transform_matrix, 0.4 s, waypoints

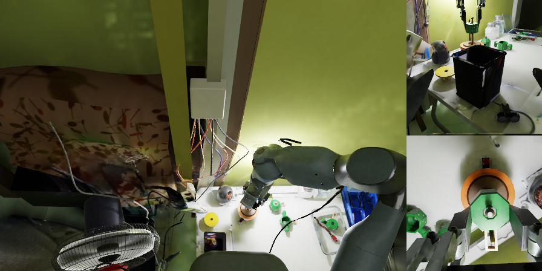R 409 -119 110, -8 5 -99, 53 85 0, 39. L 189 96 127, 67 -74 -9, -74 -67 0, 101. Camera 15 54 1300, 49 1 -87, 2 -100 0
right matrix: -0.842 0.534 -0.084 0.409 0.531 0.846 0.055 -0.119 0.100 0.001 -0.995 0.110; gripper: 0.039
left matrix: 0.056 -0.741 0.669 0.189 -0.067 -0.671 -0.738 0.096 0.996 -0.004 -0.087 0.127; gripper: 0.101

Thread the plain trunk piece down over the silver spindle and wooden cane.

right matrix: -0.841 0.534 -0.085 0.412 0.531 0.846 0.055 -0.121 0.101 0.002 -0.995 0.101; gripper: 0.000
left matrix: 0.057 -0.741 0.669 0.189 -0.068 -0.671 -0.738 0.096 0.996 -0.003 -0.089 0.127
